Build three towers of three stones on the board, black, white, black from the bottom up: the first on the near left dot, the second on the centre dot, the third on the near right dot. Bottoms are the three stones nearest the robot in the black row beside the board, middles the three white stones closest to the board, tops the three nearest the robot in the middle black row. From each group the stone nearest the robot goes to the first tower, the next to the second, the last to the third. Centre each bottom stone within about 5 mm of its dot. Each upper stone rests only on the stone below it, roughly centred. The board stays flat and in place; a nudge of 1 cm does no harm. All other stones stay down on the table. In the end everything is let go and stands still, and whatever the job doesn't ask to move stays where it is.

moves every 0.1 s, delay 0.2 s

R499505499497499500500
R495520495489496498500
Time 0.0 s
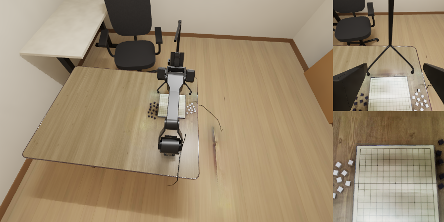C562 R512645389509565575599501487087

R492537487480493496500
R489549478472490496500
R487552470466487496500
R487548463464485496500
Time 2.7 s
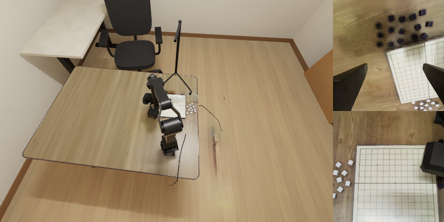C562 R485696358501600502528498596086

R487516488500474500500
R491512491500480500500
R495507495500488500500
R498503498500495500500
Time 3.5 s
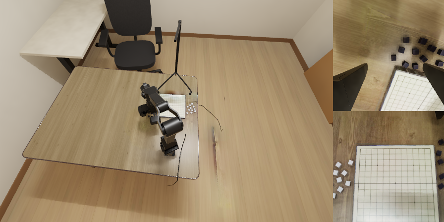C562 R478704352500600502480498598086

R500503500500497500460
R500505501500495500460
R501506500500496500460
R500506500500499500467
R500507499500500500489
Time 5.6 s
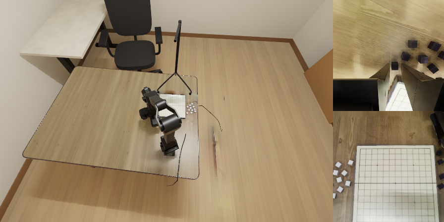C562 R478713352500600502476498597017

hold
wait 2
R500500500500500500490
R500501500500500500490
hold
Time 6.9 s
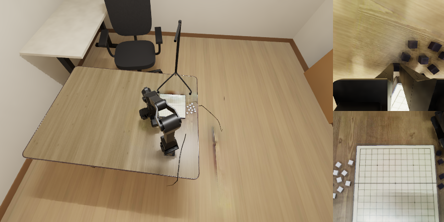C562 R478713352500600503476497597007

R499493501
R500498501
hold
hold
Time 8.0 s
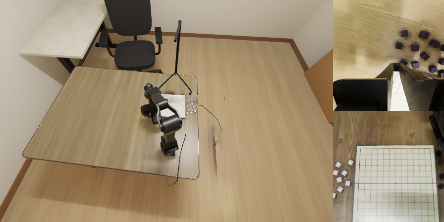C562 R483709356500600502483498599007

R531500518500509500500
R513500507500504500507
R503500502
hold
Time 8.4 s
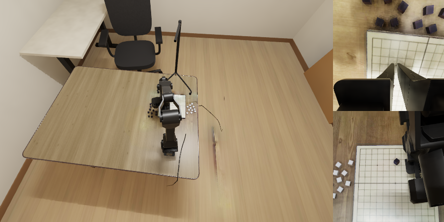C562 R497708366500600502499498600004

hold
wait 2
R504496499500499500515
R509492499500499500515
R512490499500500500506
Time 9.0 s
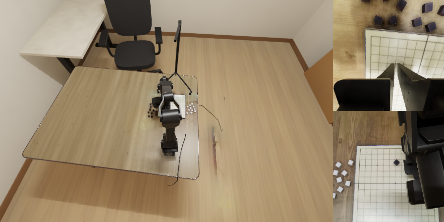C562 R497708366500600502499498600008

R509494499
R506498499
R505500499
R505500499
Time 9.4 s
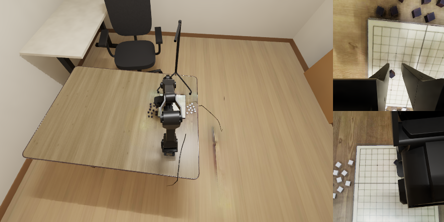C562 R501706365500600501499499600018

R505500499
R504500499
R505500499
R505500499
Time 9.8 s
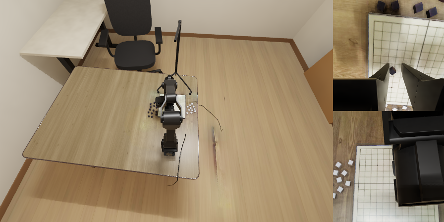C562 R503706365500600501499499600018

R505499500
R504499500
R505499499
R505500499
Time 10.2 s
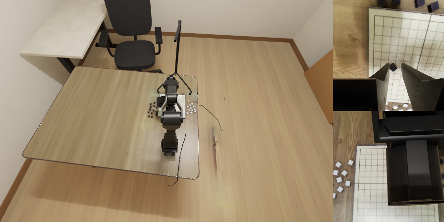C562 R505706365500600502499498600018

R503500500
hold
hold
hold
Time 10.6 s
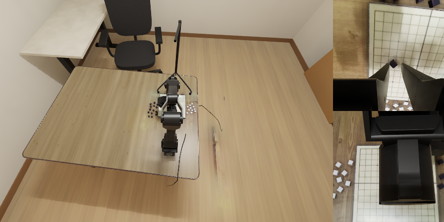C562 R506705365500600502499498600018

hold
R500500499500498499500
R501501499500492499500
R501501500500485499500
R501502500500479499500
R502502500500475499500
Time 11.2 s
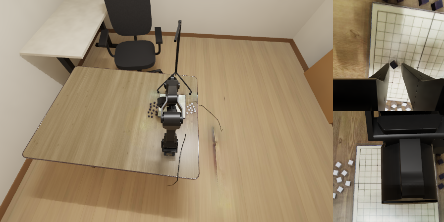C562 R506706364500600502492498600018

R502503500500473499500
R502502500501473500500
R501502500500476500500
R502501500500481499500
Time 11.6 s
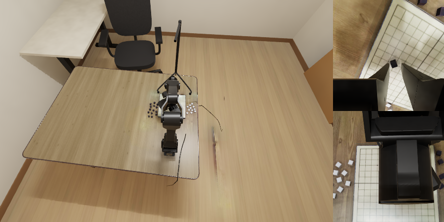C562 R507706364500600502459498591018

R500501500500488499500
R500501500500495500500
hold
hold
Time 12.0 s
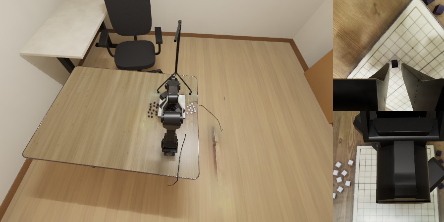C562 R507707364499600501439498579018

hold
hold
R500501501500498500500
R500502501501495500500
R500504501501496500500
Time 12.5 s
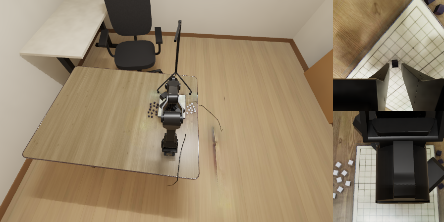C562 R507707364499600501439498579018

R500505500
R499505500
R499505500
R500505500
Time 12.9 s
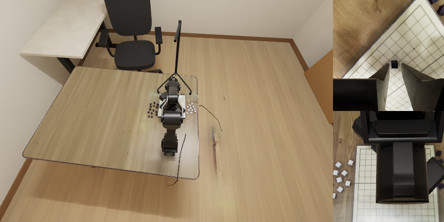C562 R507708364499600502436498576018

R500504499
hold
hold
hold
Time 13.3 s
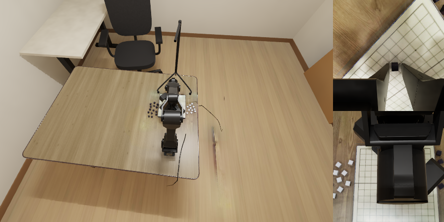C562 R507710364499600502436498577018

hold
R500500500500500500489
R500500500500500500489
hold
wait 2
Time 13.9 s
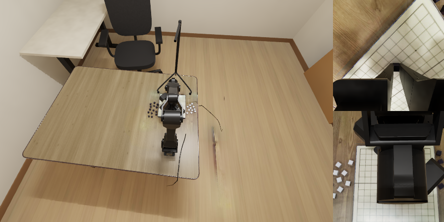C562 R507710364499600502436498577007

hold
R500494500
R500488500
R500488501
R500494499
hold
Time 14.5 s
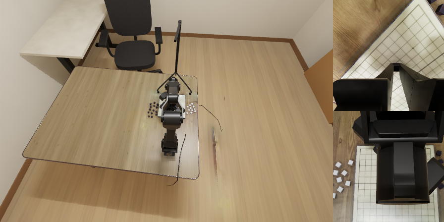C562 R507707364499600502436498577007

hold
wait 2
R494501502500501500500
R481503504500503500500
R470506505500506500500
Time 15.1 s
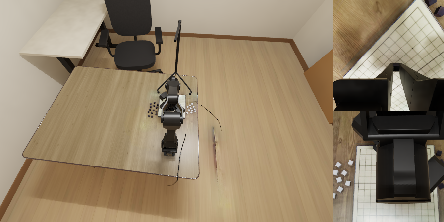C562 R507707364499600502436498577007

R474505504500505500500
R488503501
R498501500
hold
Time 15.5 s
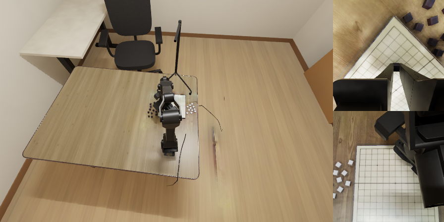C562 R498708366499600502440497580007

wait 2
R501502499
R501503500
R500504500
R500505500
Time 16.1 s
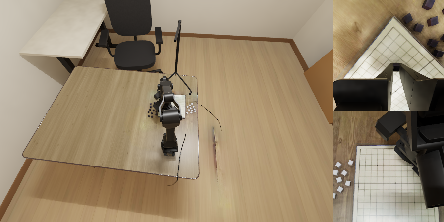C562 R498709365499600502440497580007

R500503500
R501501500
hold
hold
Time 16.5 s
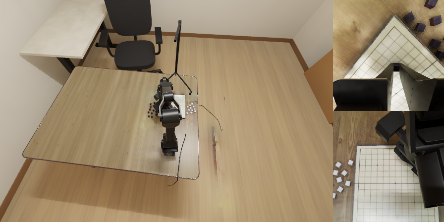C562 R498710365499600502440497580007

hold
hold
R500501500500500500511
R499501500500500500511
R500500500500500500507
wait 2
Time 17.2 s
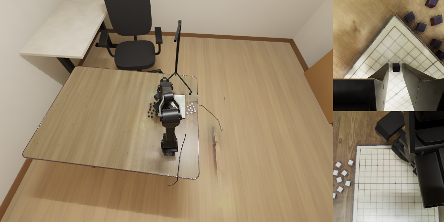C562 R498710365499600502440498580019

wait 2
R500494500
R500488499
R500489500
R500495500
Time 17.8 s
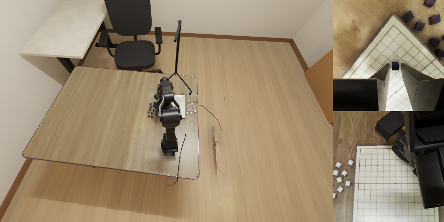C562 R498709366499600503441497580018

hold
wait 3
R504500501500504500500
R515501501499512502500
R530502503499523503500
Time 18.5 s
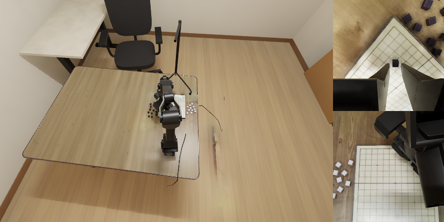C562 R498707365499600502441497581018

R543503502498532505500
R551503498498538506500
R554503494499540507500
R553503491500539506500
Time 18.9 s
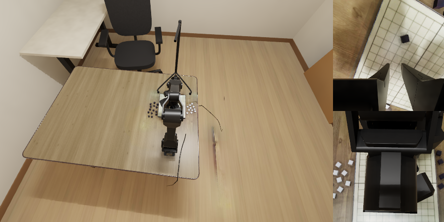C562 R511708366495600502472497596018

R547503489500535506500
R537503489500528505500
R522502492499518503500
R509500496500507501500
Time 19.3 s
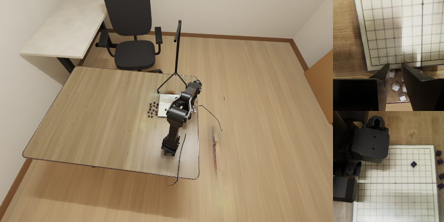C562 R531709363489599505523498597018

R501500499
hold
hold
hold
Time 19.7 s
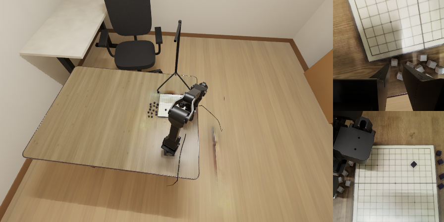C562 R534709362488599506533498594018

R500502500
R500503500
R500504500
R500505500
R500505500
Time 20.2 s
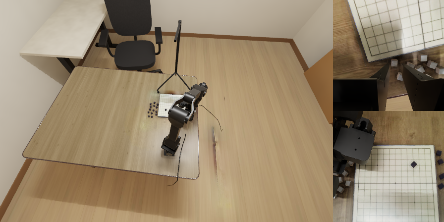C562 R535710362488599507533498594018

R500505500
R500505500
R499505500
R499505500
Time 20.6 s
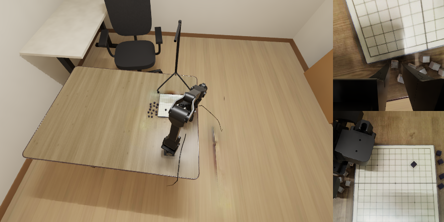C562 R535712362488599506533498594018

R500505500
R500505500
R499503500
hold
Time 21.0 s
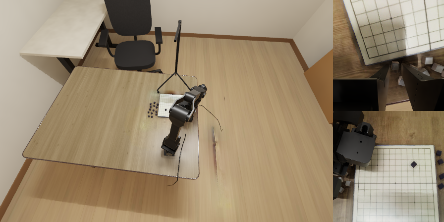C562 R535713362488599506533498594018

hold
hold
R500500500499501500489
R500500500499501500489
hold
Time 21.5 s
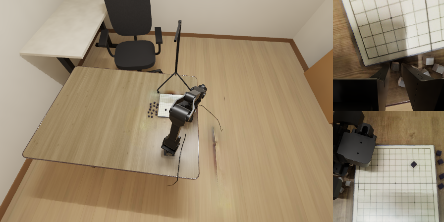C562 R534714362488599507533498594013

hold
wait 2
R500494499
R500488499
R501484501
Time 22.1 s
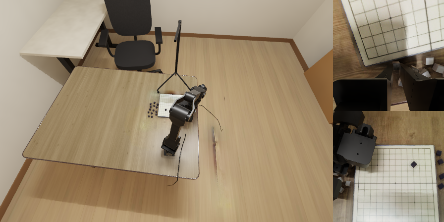C562 R534714362488599506534498594008

R500484500
R500490501
R500496501
hold
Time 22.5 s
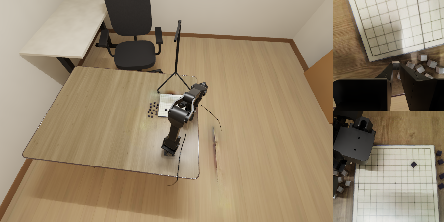C562 R534708361488599506534499594008

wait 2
R496499502500499500500
R482498507501497500500
R465498512501494500500
R450497513500492500500
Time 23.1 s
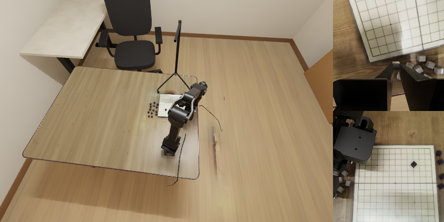C562 R533708362488599506533499594008

R441497511500491500500
R440496507500491500500
R444497501500492501500
R455497498500494501500
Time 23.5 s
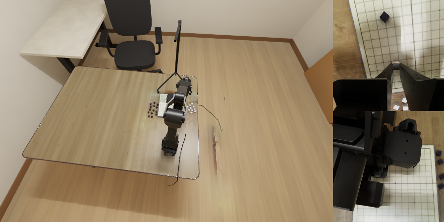C562 R513707367488599505522498598007

R472499497500496500500
R489499499
R498500500
hold
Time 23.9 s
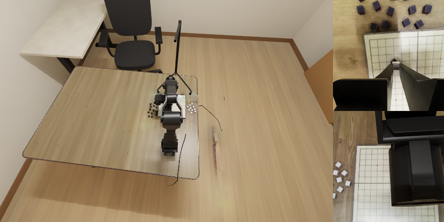C562 R498706366487599504515498599007

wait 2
R501501500
R501503500
R500504500
R500505500
R500504500
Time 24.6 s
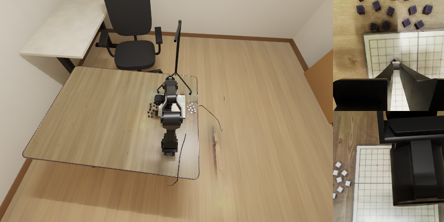C562 R498706366487599504514498599007

hold
hold
hold
hold
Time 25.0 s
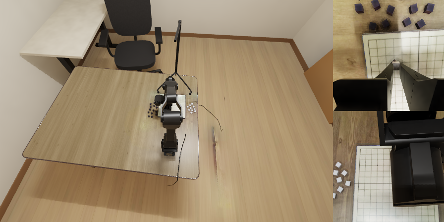C562 R498707366487599504514498599007

R500500499500500500510
R500500499500500500510
R500501499500500500507
hold
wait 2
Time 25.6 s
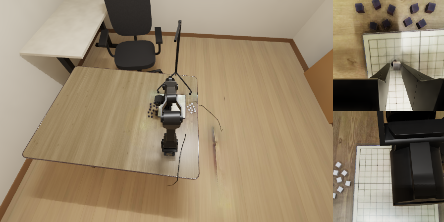C562 R498708366487599504514498599016

hold
R500494500
R500488500
R500484500
R500490500
R500496500
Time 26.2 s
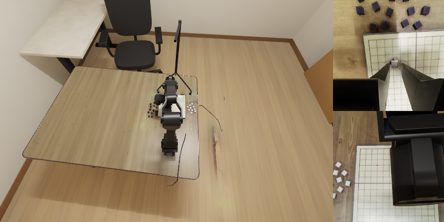C562 R498705366487599505514497599016

hold
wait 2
R494502498499499499500
R479506494498498497500
R461510486497497495500
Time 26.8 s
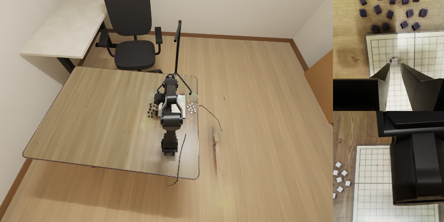C562 R497703366487599504514498599016

R451513480498496493500
R451513476499495492500
R460511476500496494500
R475507483501498496500
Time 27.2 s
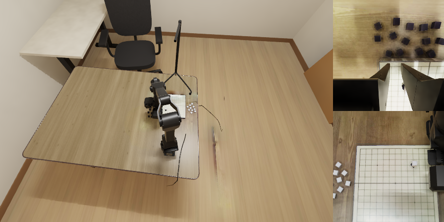C562 R482707360495600501509499600016

R490503492
R498501498
hold
hold
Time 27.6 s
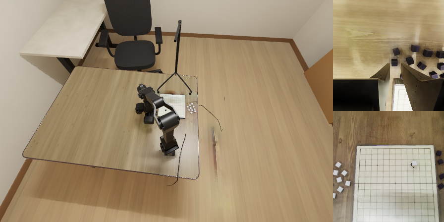C562 R473709355500600502506498600016

hold
R501502500
R501503501
R501504502
R500504501
R500504500
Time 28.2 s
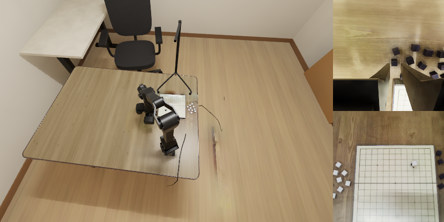C562 R473710355500600502506498600016

R500505499
R500505500
R500505500
R500505500
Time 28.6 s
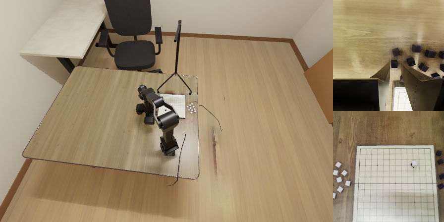C562 R474712355500600502506498600016

R500505500
R500505500
R500503500
hold
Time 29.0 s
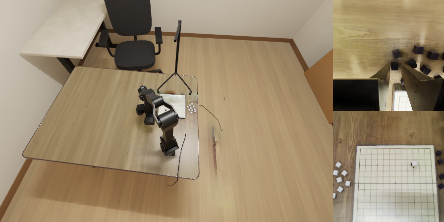C562 R473713355500600502506498600016

hold
hold
R500500500500500500490
R500500500500500500490
hold
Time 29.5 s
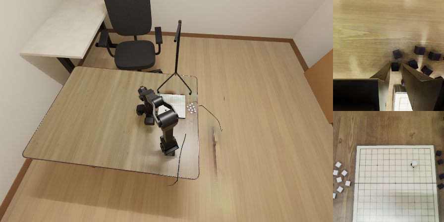C562 R474714355500600502506498600012

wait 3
R500494500
R500488500
R500484500
R500488499
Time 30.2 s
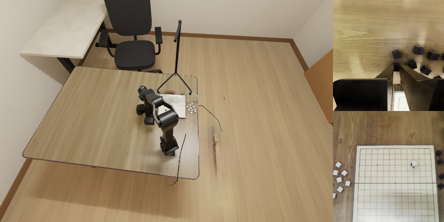C562 R473713355500600502506498600007

R500494500
R500498501
hold
hold
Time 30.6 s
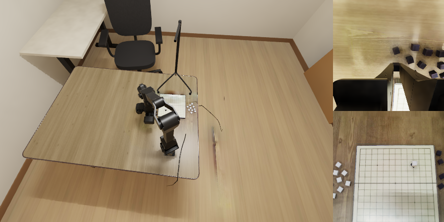C562 R473709355500600502506498600007

R506498505500504500500
R522493516500514500500
R542488526500524500500
R554485527500530500500
R554486521500528500500
